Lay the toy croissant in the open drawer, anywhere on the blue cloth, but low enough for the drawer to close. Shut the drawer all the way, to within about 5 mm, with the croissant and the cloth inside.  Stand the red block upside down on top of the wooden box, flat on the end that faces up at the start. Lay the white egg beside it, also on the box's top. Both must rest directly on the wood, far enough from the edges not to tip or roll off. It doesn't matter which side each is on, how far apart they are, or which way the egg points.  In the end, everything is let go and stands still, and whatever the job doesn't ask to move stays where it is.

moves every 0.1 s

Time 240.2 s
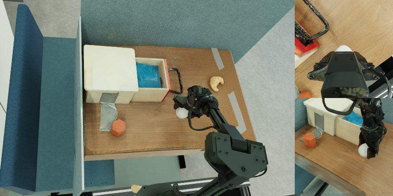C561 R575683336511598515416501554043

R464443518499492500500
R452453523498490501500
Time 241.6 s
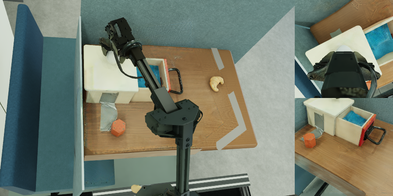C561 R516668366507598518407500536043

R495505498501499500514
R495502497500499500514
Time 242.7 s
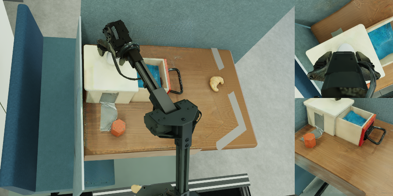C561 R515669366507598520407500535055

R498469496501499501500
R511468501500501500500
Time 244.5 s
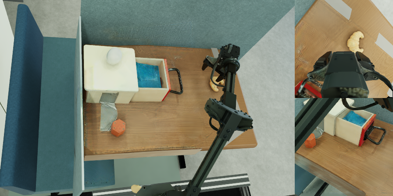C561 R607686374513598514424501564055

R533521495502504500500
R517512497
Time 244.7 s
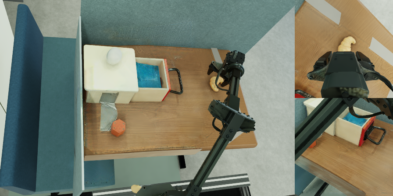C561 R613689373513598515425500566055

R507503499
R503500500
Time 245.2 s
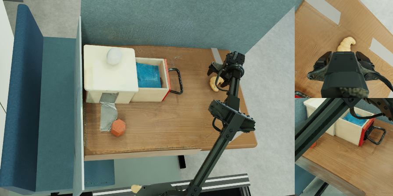C561 R613690373513598515425500566055

R503499500
R502500499
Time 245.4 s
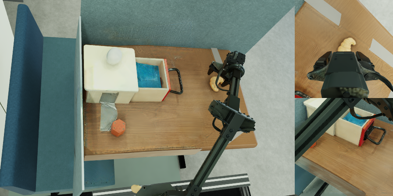C561 R613689373513598516425500566055

R502501499
hold
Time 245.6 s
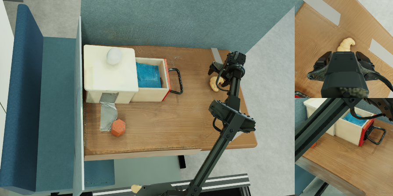C561 R613690373513598516425500566055

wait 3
R501509501
R502519502
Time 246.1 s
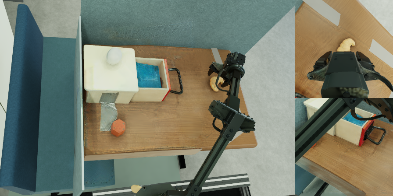C561 R614692373513598516425499566055

R502519502500500501494
R501514501500500501494
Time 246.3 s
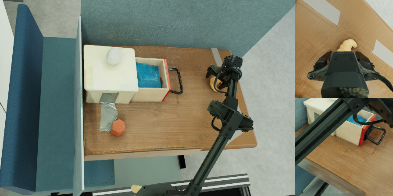C561 R614695373512598515425499566054

R502506501500500500488
R501501500500500499488
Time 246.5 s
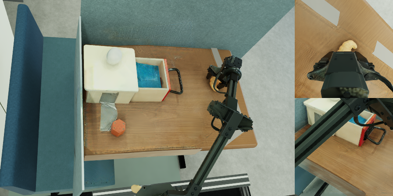C561 R614696374512598516425499566044

R500500500500500499488
R499500500500500500488
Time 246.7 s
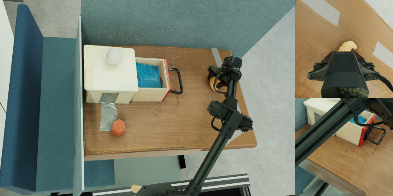C561 R614696374512598516425499566036

R500499500500500500488
R500499500500500500488
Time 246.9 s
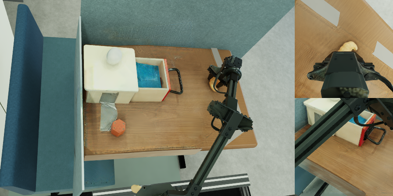C561 R614696374512598516425499566033

R500500500500500500488
R500500500500500500488
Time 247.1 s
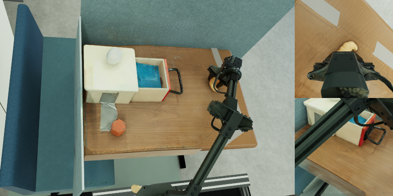C561 R614696374512598516425499566032

R500499500500500500494
R493487500499500500494
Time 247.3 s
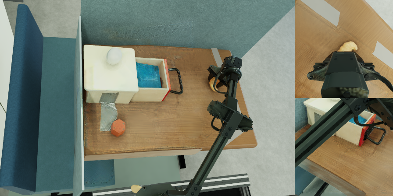C561 R614696374512598516425499566032

R487475500499500500494
R471468497497500501504
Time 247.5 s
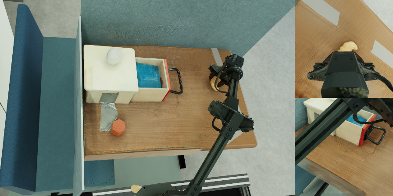C561 R613692373512598515426499567032

R460461493496502501500
R446462492496500500500
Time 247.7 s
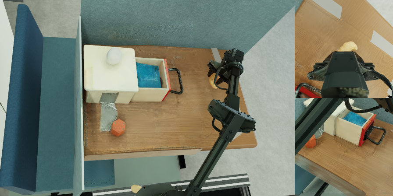C561 R606685371512599512428500569032

R438465493497499500500
R438467491
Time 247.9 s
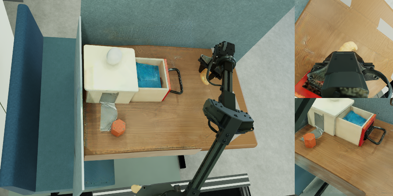C561 R594679370511599510428501569032

R440469490499498499500
R440471489
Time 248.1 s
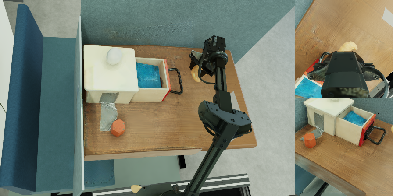C561 R584673368512599509428502569032

R437473489501498499500
R436479489503497498500
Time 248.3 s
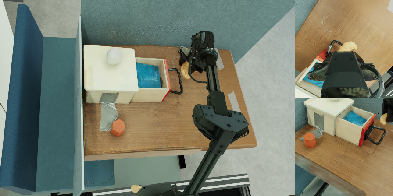C561 R572668366512599510428502569032

R434484488504496498500
R441498489504496499500
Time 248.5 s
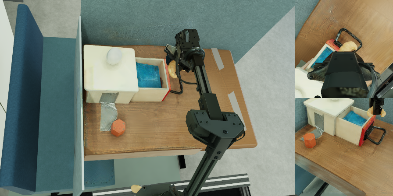C561 R560666363513598512427501569032

R448510490503495500500
R465527493502497500500
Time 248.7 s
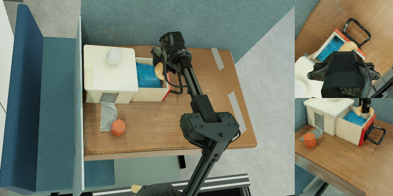C561 R551669362513598515426499567032

R478538494
R489534495
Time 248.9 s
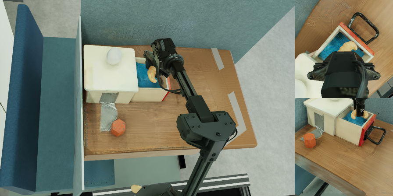C561 R549673362512598518425497566032

R495526496
R497517498
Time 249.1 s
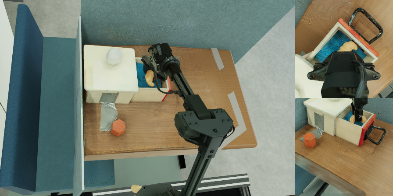C561 R548679361512598517425498566032

R497511499
R497507498499499500515
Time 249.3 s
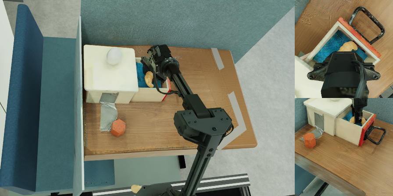C561 R548681361513598517425498566034

R497505498499499500515
R497503499500499500510
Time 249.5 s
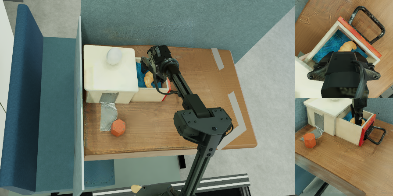C561 R548681362512598517425498566045

R497502499
R497502498
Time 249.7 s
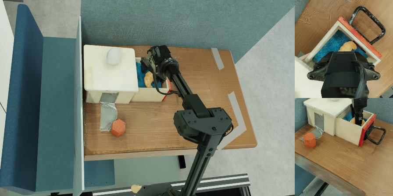C561 R548681362512598517425498566046

R497502498
R497501499
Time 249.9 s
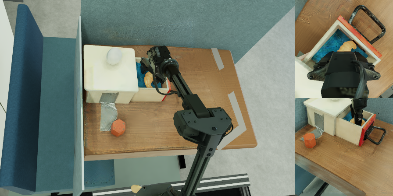C561 R548682361512598516425498566046

R498501500
hold
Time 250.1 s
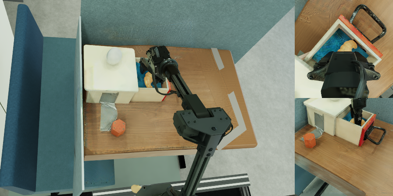C561 R547682361512598517425498566046

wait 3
R497483499
R495466498502500501500
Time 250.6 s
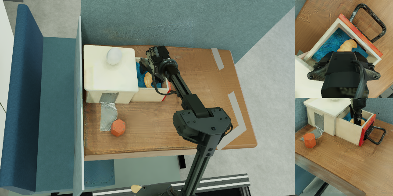C561 R547681360513598515425499566046

R506463499500498501500
R519459504499497501500
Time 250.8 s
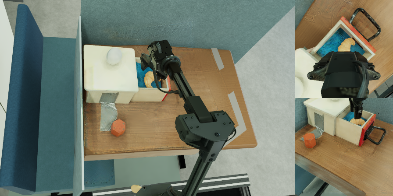C561 R547673360512598516422500563046

R539478506493492501500
R557494508490488501500
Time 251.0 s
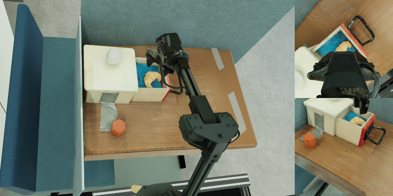C561 R553668362510599513415502553046

R569506509491489503500
R570515508491488504500
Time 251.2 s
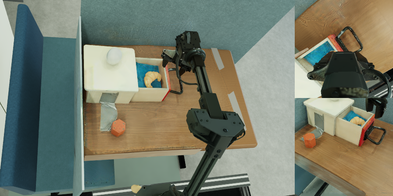C561 R562669363508599509411503545046

R567523508493487505500
R562530508496487506500
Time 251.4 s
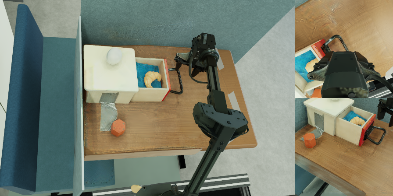C561 R577675366504600505405502531046

R550539504498491504500
R538547502499494503500
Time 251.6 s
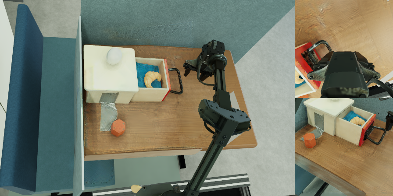C561 R586683366502600503403501524046

R520540500499497503500
R508532497
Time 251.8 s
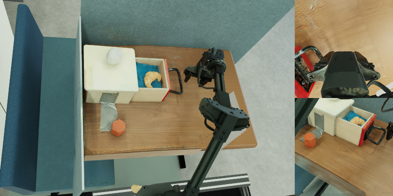C561 R588690366500600501402500522046

R504516498
R504505498
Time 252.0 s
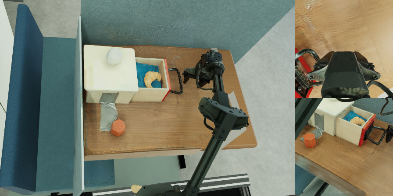C561 R589693367500600502402500522046

R504501499
R503499499
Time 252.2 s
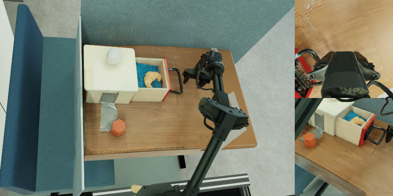C561 R588693367500600502402500522046

R503499499
R504500499
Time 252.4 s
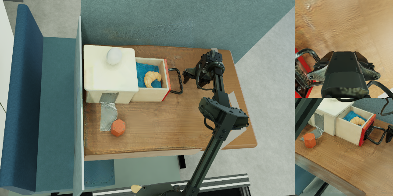C561 R589693366500600502402499522046

R503500499
hold
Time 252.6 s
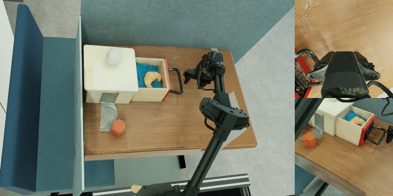C561 R589693366500600502403499522046

hold
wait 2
R490497501
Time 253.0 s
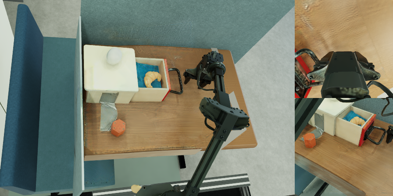C561 R589694366499600502403499522046

R480495501501499499500
R473496500
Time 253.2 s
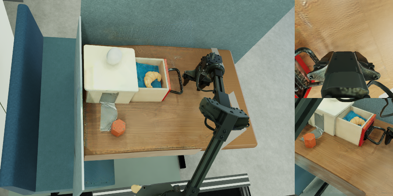C561 R588695365499600501403499523046

R468496499
R458495498
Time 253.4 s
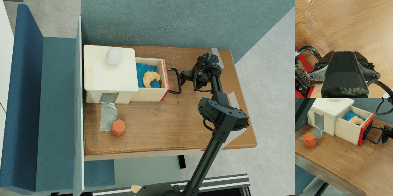C561 R585694364500600502403500526046

R447497497
R439497497500496500500
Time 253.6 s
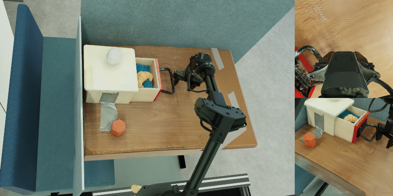C561 R577694363500600502404500527046

R437498496500495500500
R448498497500495500500
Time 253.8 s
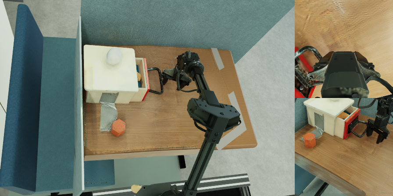C561 R567694363500600501403500525046

R459498498501496500500
R470497499
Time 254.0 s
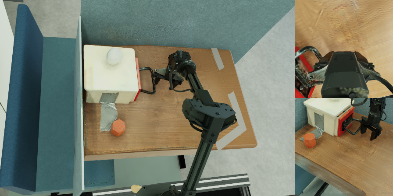C561 R562694362500600502403500524046

R478498499
R484498500
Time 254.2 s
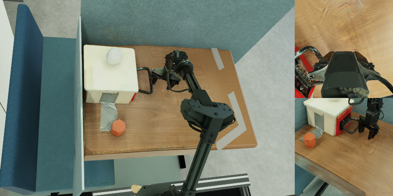C561 R560694362500600502403500524046

R487498501
R489498500
